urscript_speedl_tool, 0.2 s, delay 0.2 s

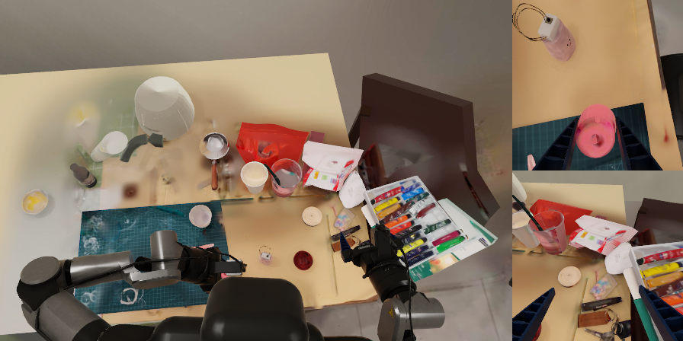R 288 1070 266, -19 56 81, 97 0 23, 101. L -90 1186 166, 50 86 0, 1 0 -100, 42. Camera 1246, 0 92 39, 100 0 0

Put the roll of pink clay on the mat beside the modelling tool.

speedl(in_tool([0.000, 0.000, 0.000, 0.00, 0.00, 0.00]), a=5) # right
rq_move(0) # right
speedl(in_tool([-0.106, -0.032, 0.003, 0.04, 0.01, -0.04]), a=5) # left
rq_move(176) # left
